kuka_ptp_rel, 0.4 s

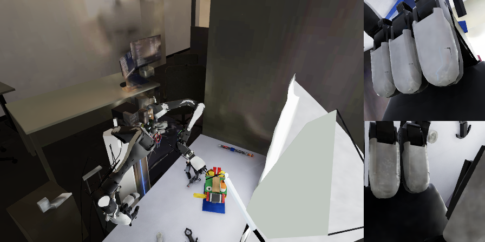R joints -140 -31 63 -13 76 88, 229 -344 191, 33 92 -19, -10 23 97, 54, tips 32 114 77, 35 35 82, 22 77 10, 38 76 -3, 52 74 -17. L joints 59 -72 39 -58 -71 96, 319 77 19, 1 -70 -72, 100 1 1, 29, tips 33 -96 74, 33 -41 76, 21 -71 12, 35 -70 -1, 51 -70 -13. Camera 782 -809 1092, -45 72 -53, 85 53 0

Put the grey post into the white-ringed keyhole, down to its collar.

R: GRIP(59.4)
L: PTP_REL {A1 0.70, A2 -1.28, A3 1.42, A4 0.55, A5 -0.12, A6 -0.60}
L: GRIP(29.4)
